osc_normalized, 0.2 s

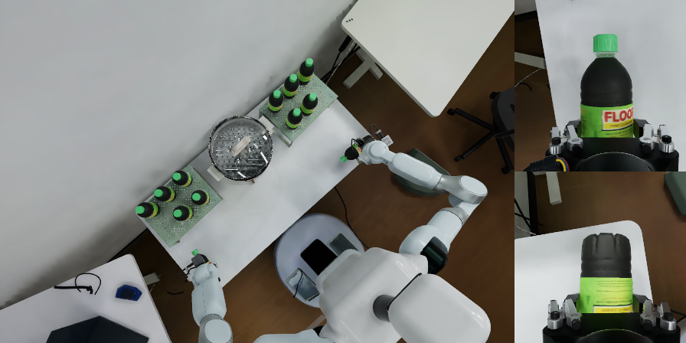R 348 -503 70, 14 -23 -96, -98 14 -17, 65. L 415 456 71, 2 17 -99, -14 -97 -17, 65. Camera 461 86 1594, 9 -8 -99, -67 -74 0

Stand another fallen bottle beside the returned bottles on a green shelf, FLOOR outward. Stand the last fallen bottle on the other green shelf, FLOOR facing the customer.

[0.001, 0.000, 0.003, 0.000, 0.000, 0.000, 0.44, -0.002, -0.001, 0.001, 0.000, 0.000, 0.000, 0.46]
